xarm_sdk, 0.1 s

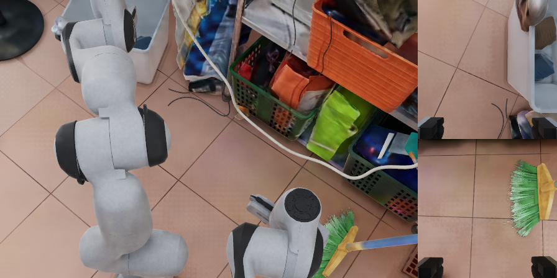R 267 7 330, 10 7 -99, 4 -100 -7, 78. L 423 687 331, 7 4 -100, 91 41 9, 78. Camera -110 -65 1457, 36 29 -88, 62 -78 0
right.set_servo_cartesian([267.0, 7.1, 329.9, -176.0, -5.7, 2.2])
right.set_gripper_position(848)
left.set_servo_cartesian([423.3, 687.1, 331.1, 175.1, -0.4, 114.3])
left.set_gripper_position(847)

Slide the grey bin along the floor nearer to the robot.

right.set_servo_cartesian([268.9, 27.4, 330.2, -175.6, -6.6, 1.5])
right.set_gripper_position(850)
left.set_servo_cartesian([444.4, 715.1, 321.3, 175.2, -0.1, 114.2])
left.set_gripper_position(850)
